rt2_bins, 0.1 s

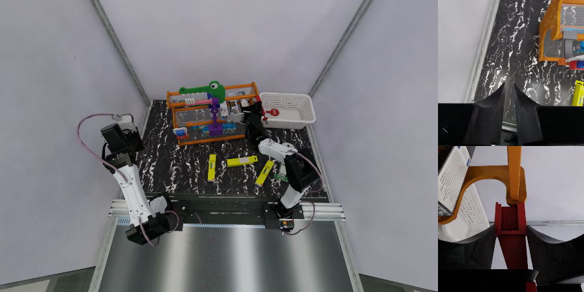R 484 -165 282, 100 -7 -1, 1 1 100, 49. L 246 402 297, 80 19 -57, 23 -97 0, 14. Camera -152 17 975, 49 2 -87, 3 -100 -1

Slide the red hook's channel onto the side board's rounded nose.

0 128 128 128 128 128 128 236 128 128 128 128 128 128 213
